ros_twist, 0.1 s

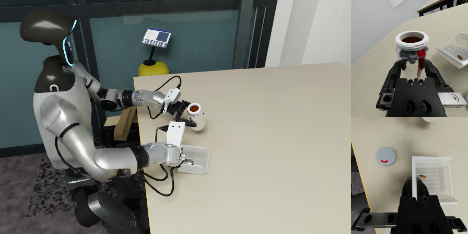R 336 -109 25, 32 64 -70, 92 -38 7, 8. L 424 7 95, 78 -59 -20, -62 -68 -38, 52. Camera 184 -802 689, 16 80 -57, 98 -19 0

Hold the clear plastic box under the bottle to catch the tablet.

right_twist: {linear: {x: 0.000, y: 0.000, z: 0.000}, angular: {x: 0.00, y: 0.00, z: 0.00}}
right_gripper: {position: 0.000}
left_twist: {linear: {x: 0.010, y: -0.001, z: -0.077}, angular: {x: -0.48, y: 0.38, z: 0.21}}
left_gripper: {position: 0.012}
